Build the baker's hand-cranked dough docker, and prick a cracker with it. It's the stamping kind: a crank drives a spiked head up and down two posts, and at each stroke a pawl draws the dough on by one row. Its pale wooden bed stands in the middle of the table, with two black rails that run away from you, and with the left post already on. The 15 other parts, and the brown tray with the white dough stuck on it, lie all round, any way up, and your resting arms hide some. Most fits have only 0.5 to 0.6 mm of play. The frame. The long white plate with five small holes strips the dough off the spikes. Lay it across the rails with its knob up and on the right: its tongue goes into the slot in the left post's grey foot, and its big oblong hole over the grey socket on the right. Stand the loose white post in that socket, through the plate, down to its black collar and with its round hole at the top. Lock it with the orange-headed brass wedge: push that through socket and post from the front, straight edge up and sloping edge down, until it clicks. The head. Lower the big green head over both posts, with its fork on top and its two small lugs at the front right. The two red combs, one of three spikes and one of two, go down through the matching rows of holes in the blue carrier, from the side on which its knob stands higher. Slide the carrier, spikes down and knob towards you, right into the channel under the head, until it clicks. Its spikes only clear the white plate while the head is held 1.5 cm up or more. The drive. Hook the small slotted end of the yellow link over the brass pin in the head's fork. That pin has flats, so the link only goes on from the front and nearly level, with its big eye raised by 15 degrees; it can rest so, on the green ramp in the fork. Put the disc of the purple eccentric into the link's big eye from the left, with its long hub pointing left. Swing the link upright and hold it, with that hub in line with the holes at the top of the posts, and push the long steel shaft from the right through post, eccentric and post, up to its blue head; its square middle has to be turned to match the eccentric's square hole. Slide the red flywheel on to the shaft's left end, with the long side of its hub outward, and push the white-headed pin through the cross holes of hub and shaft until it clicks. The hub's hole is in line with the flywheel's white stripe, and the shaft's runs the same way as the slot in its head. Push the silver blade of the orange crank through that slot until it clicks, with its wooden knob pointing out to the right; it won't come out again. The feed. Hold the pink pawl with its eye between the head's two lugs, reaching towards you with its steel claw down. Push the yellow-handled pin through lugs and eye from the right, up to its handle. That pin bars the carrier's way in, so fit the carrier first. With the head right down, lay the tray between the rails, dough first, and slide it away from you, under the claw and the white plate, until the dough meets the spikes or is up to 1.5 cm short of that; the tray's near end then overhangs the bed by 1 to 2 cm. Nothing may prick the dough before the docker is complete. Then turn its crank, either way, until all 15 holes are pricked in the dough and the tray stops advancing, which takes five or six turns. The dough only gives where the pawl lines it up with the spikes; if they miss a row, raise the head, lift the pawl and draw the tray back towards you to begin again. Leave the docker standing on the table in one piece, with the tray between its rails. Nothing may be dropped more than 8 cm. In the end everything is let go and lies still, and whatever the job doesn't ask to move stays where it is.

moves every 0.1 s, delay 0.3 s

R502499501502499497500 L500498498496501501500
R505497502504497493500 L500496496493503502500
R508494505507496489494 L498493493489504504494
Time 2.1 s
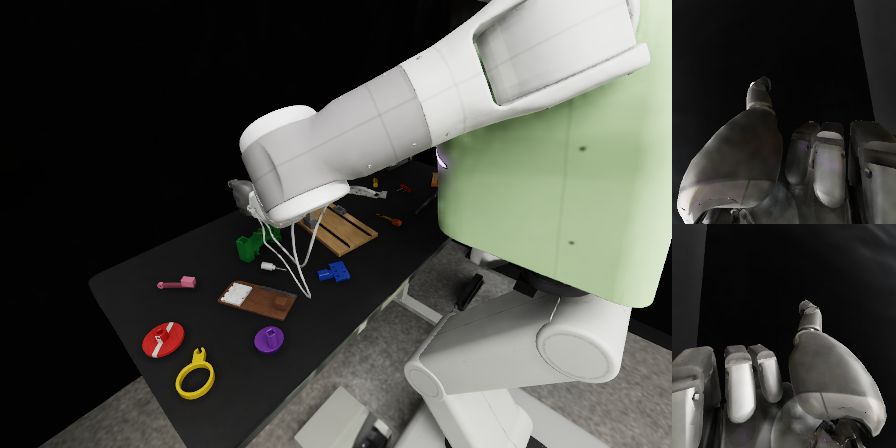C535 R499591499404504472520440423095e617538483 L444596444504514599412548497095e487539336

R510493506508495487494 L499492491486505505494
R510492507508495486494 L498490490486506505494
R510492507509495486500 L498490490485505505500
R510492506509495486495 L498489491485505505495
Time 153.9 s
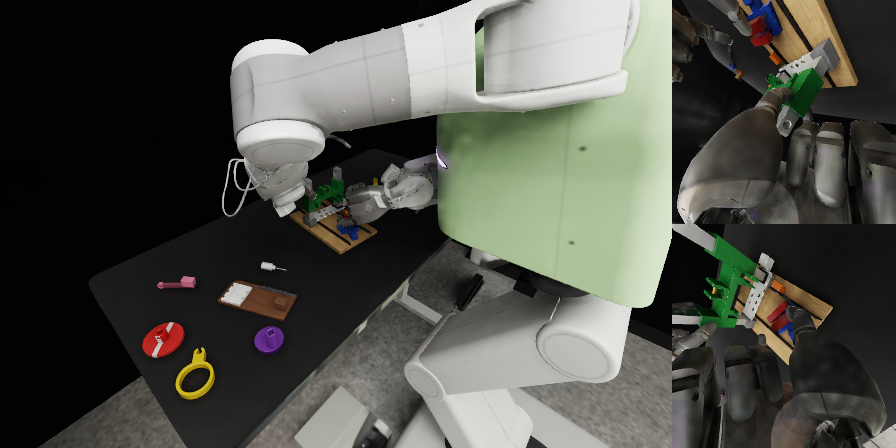C535 R511619435469551580593499537055e617576442 L478612445541584536432501573030e482525346

L500503500
hold
hold
hold
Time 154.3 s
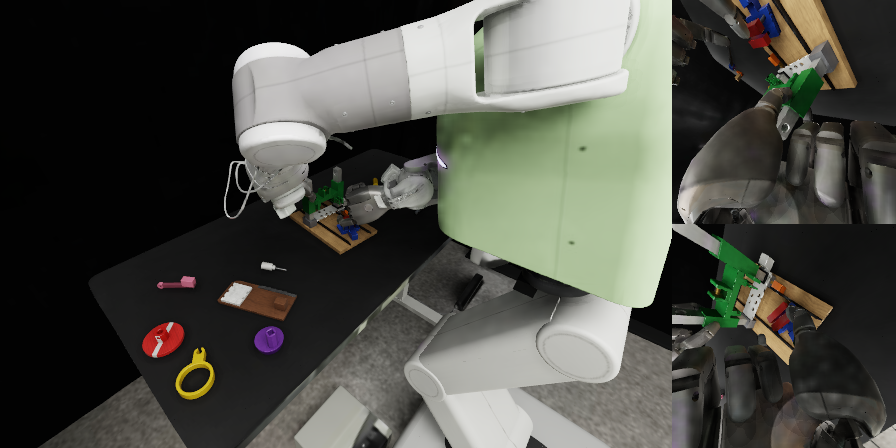C535 R511619435469551580593499537055e617576442 L478613445540584536432501574030e482526346

hold
R500500498e499500501
R499501493496500500500e496498505
R499503487492500500500e493496509
R501504485490500499500e491494513
R503506485489501497500e489493514
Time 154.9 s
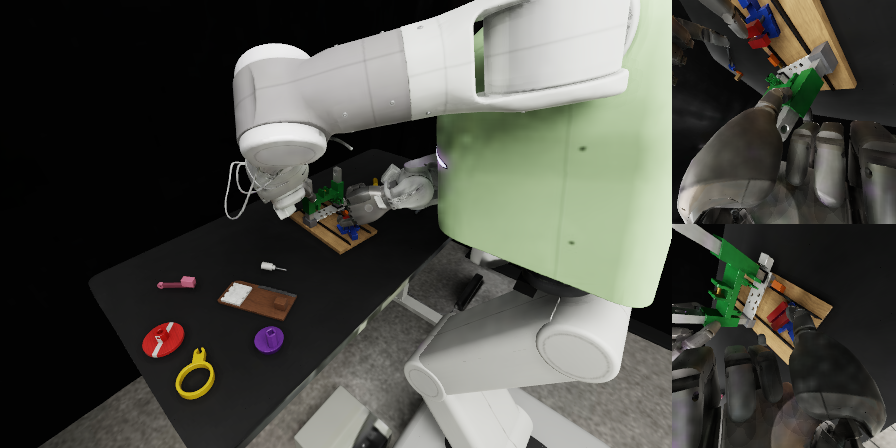C535 R511619434469552580593500537055e617575443 L478613445540584536432501573030e483526346

R505507486491501496500e488493514
R506506488493501496500e490493513
R506505493494502496500e492494510
R504503496496501497500e495496506
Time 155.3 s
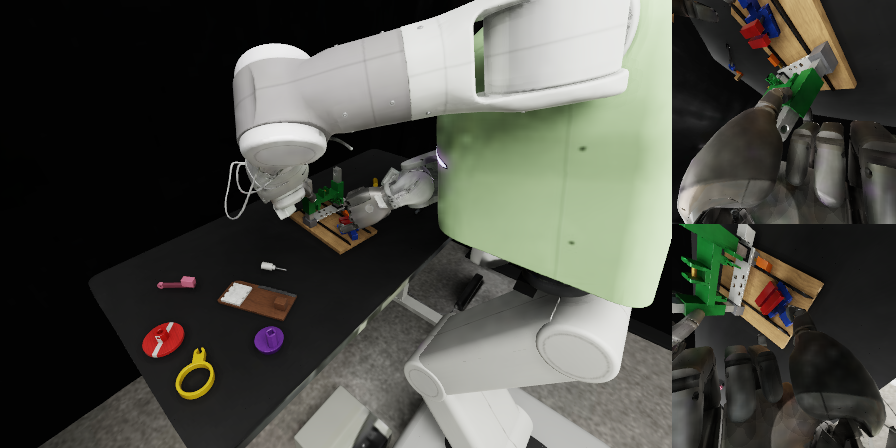C535 R512622427471565571593502536055e613573448 L478613445541584536432501573030e483526346

R501501499e499498502
hold
hold
hold
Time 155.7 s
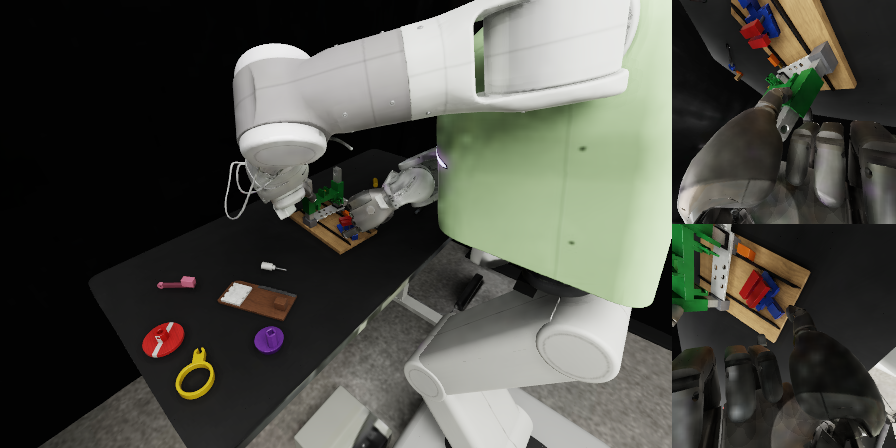C535 R514624423476571566594500534055e610571452 L478613445541584536432501573030e483526346

hold
R500503501500500500478
R499507503500500500478
R498507503500501500492
R499506502e509509485
R499503501e511510483
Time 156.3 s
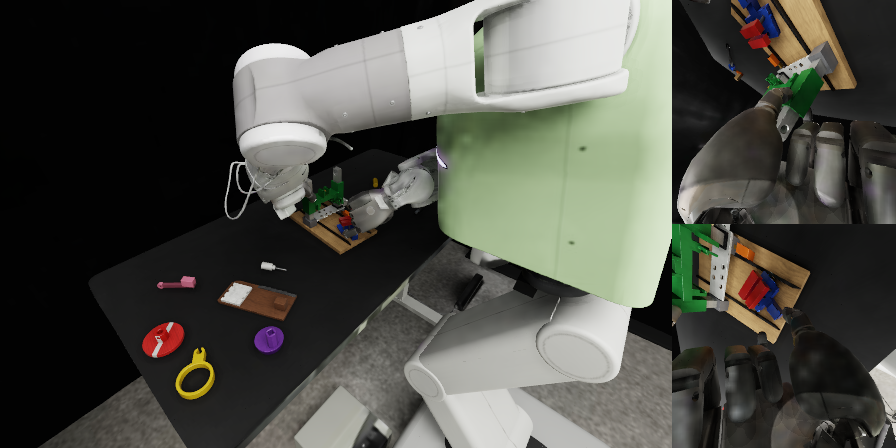C535 R514625424476571566594500534039e610571451 L478613445541584536432501573030e483526346

R501506499
R499505501
R499504502
R499504502e508507484
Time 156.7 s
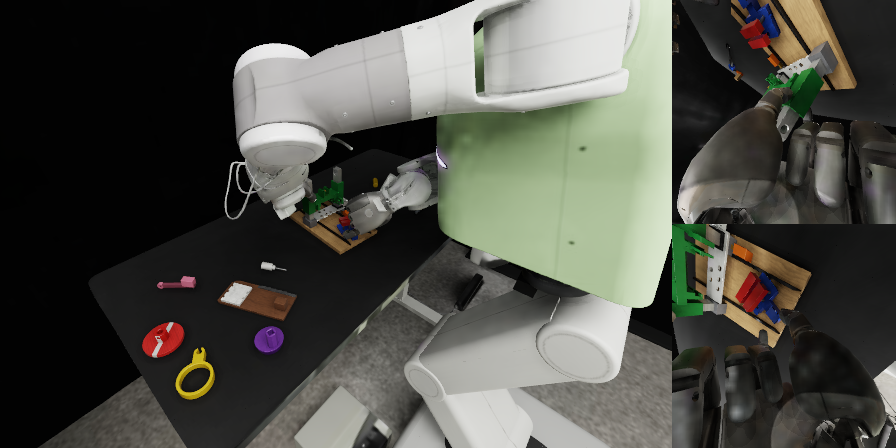C535 R513627425477571566594500533035e613573447 L478613445541584536432501573030e483526346

R499504502e510509480
R502506498
R500503500
R499502501
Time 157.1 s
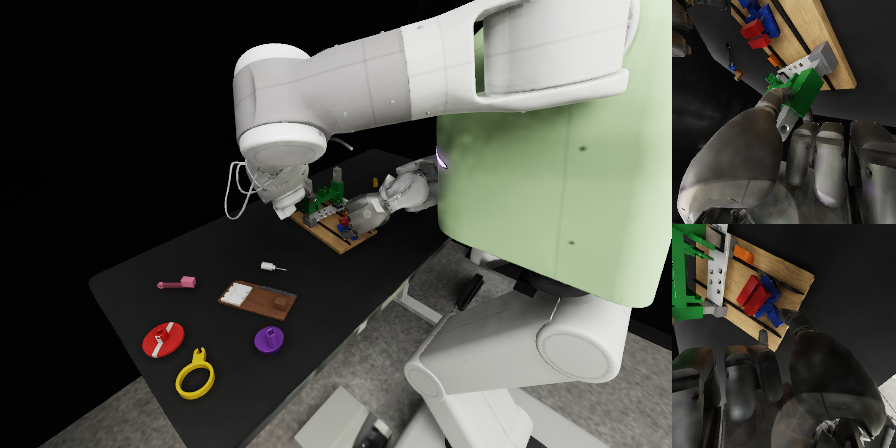C535 R513629427476571566594500533035e614575444 L478613445541584536432501573030e483526346

R499502501e504504488
R499503501e505505486
R500504499
R499502501
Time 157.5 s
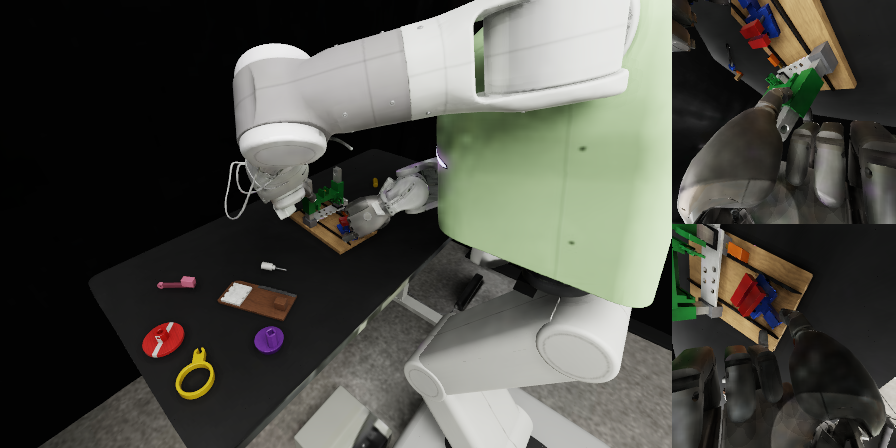C535 R513630427477571566594500533035e616576441 L478613445541584536432501573030e483526346

R499503501
R499503502
R499502502
Re501502495
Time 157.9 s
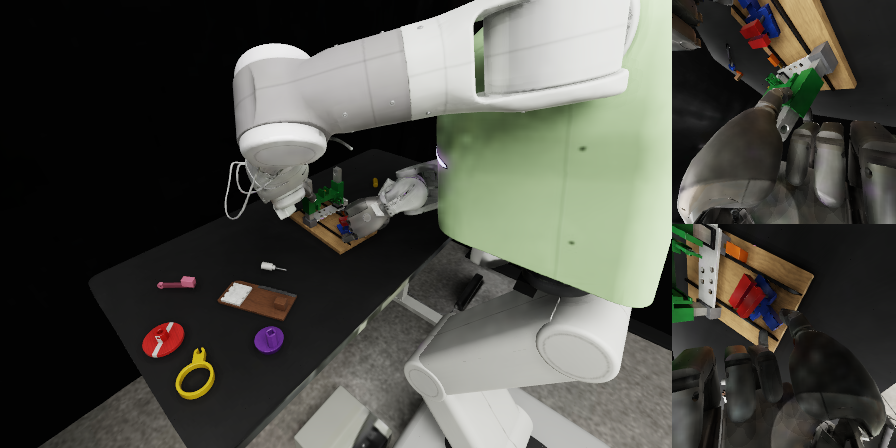C535 R513632427477571566594500533035e617577438 L478613445541584536432501573030e483526346

Re502502493
R500501498
R500501500
R500501500
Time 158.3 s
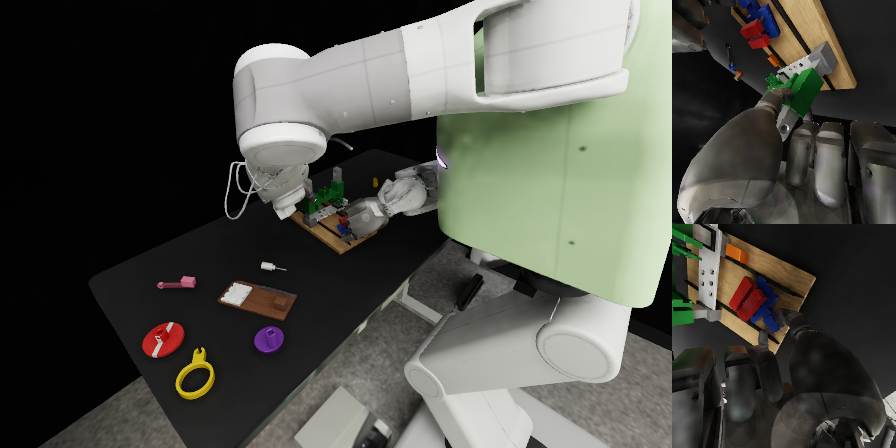C535 R512633428477571566594500533035e617577437 L478613445541584536432501573030e483526346

hold
hold
hold
hold
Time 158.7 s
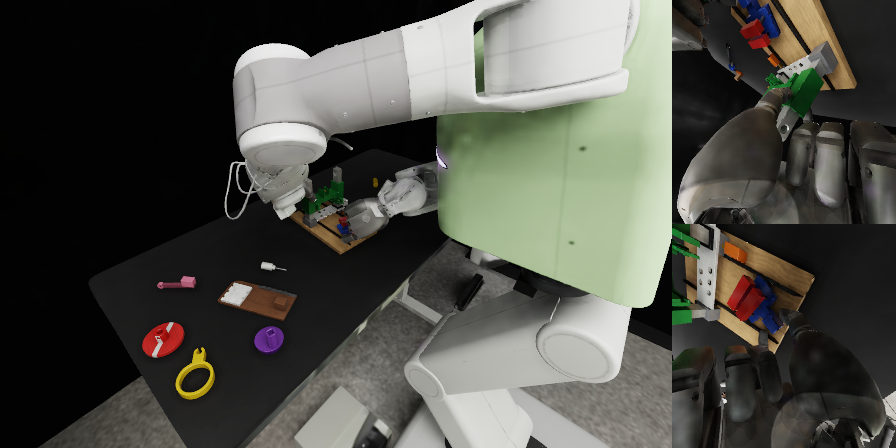C535 R512633428477571566594500533035e617577437 L478613445541584536432501573030e483526346

R499500500500500500489
R498499500500500500489
R499499500500500500486e497499504 Le500500500
R499501500500500500490
R499502501
R500501500500500499488
R501501499500500499488
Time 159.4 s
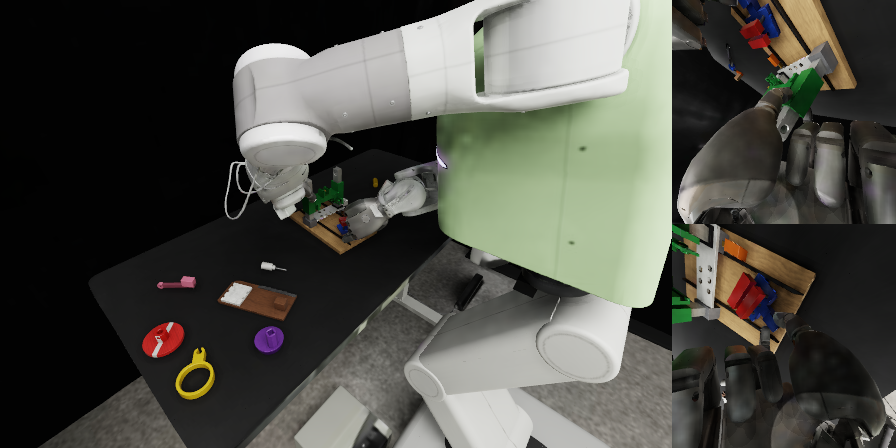C535 R512633428477571566594500533016e617577437 L478613445541584536432501573030e483526346

R501501499500500500488
hold
hold
hold
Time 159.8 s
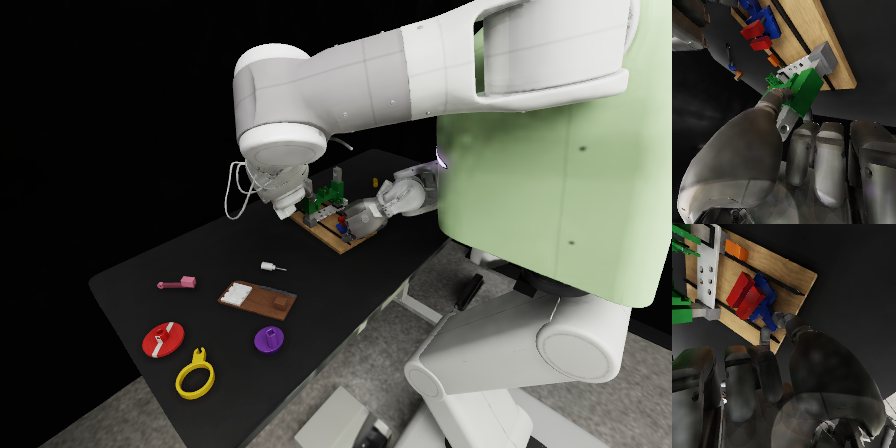C535 R512633428477571566594500533015e616577437 L478613445541584536432501573030e483526346

hold
R500491500
R500481500
R499477501
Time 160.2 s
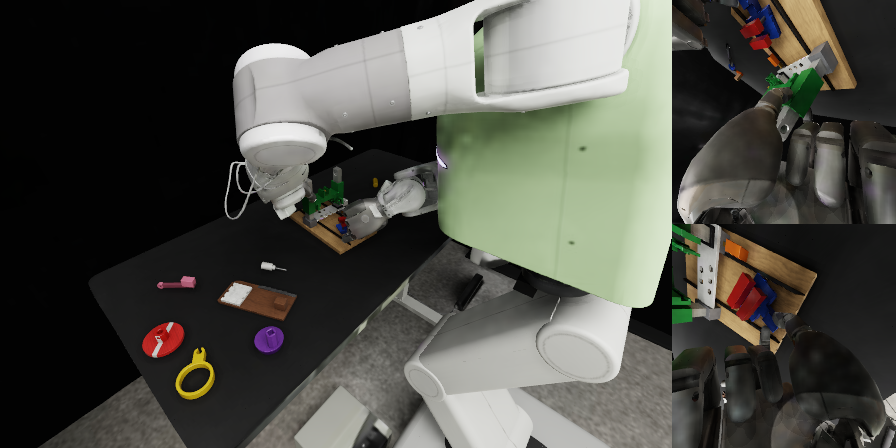C535 R512633428477571566594500533015e616577438 L478613445541584536432501573030e483526346

R500477501e501499503
R499486501
R499497501
hold
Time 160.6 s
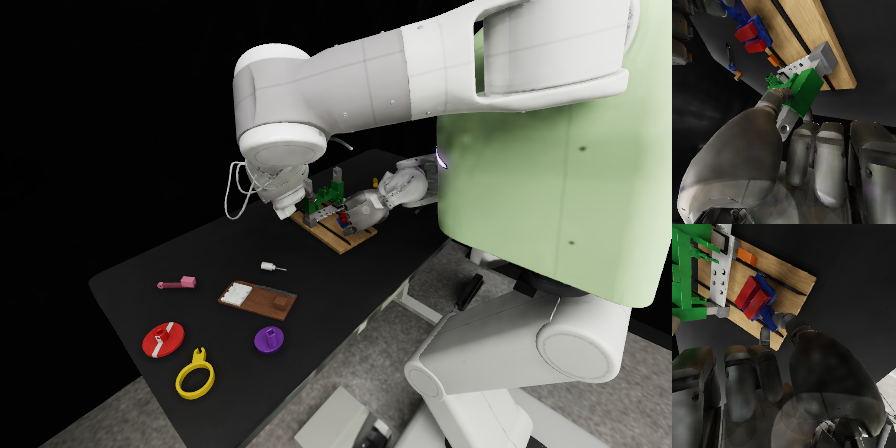C535 R512625428477572566594499534015e617577439 L478613445541584536432501573030e483526346

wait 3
R498499502500498501490e500499503
R496499505499491501490e502496512
R494498508498484501490e505492521
R495496511498481502490e506489526
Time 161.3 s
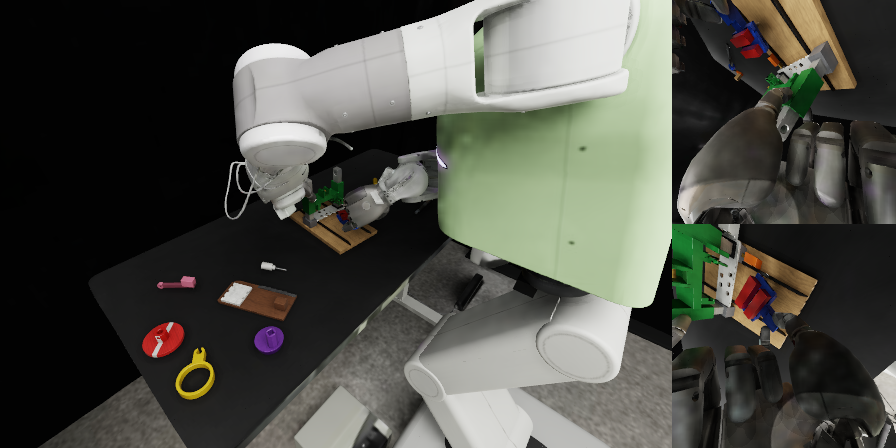C535 R512624428476572566594500534015e617576440 L478613445541584536432501573030e483526346

R497494511499481502490e507488527
R500494510499483501490e506488523
R501495506499489501490e505492515
R501498503500497501490e502497506
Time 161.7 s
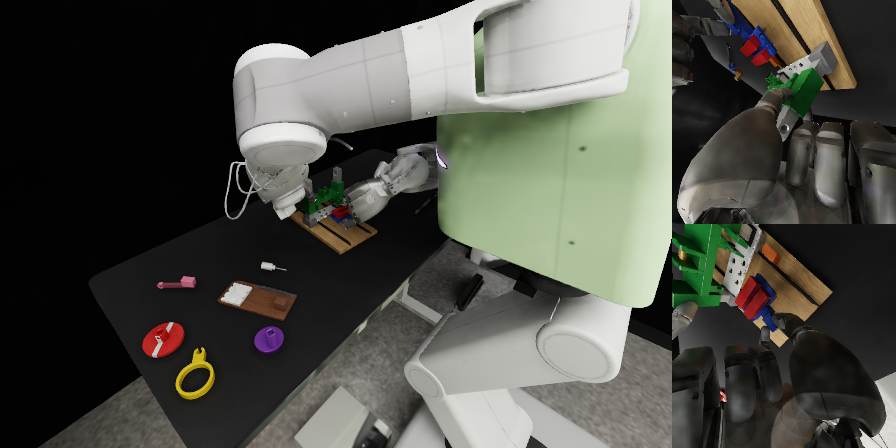C535 R509622431459573555583504556015e619573448 L478613445541584536432501573030e483526346

hold
hold
hold
hold
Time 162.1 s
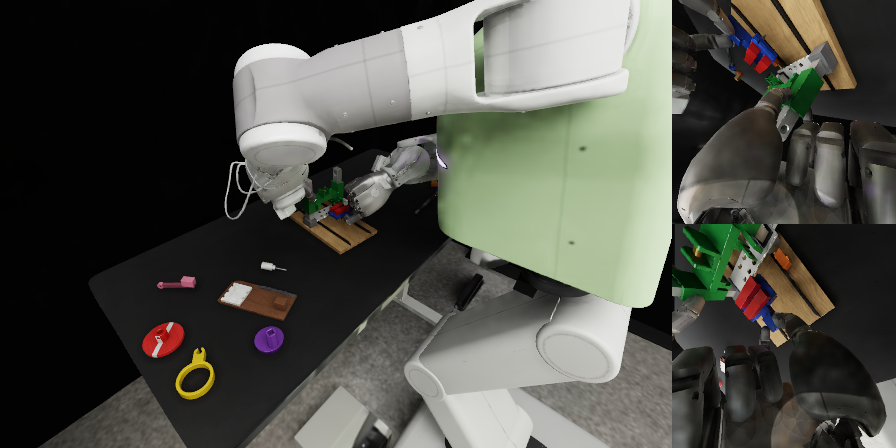C535 R509621433451572549575505566015e620570454 L478613445541584536432501573030e483526346

R499500502
R498501503
R498501503
R498501501501500500490
R498501501e500504493
R498501502e500504492
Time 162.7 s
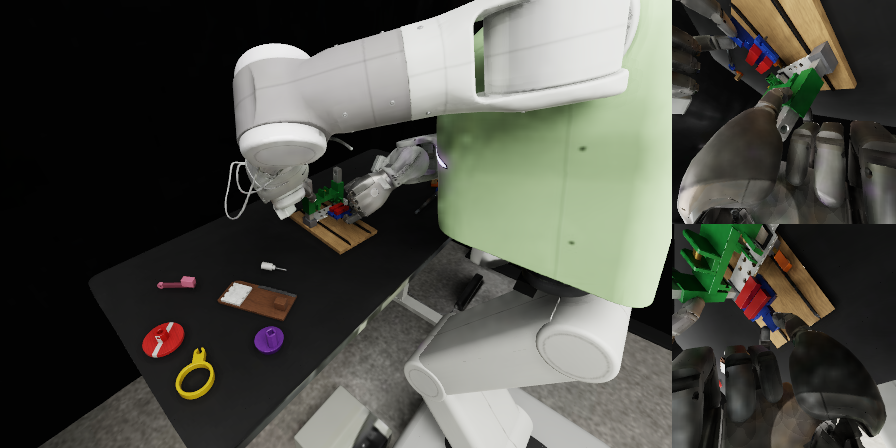C535 R509621434452572549575505566015e620570454 L478613445541584536432501573030e483526346

R498502501
R498501502
hold
hold
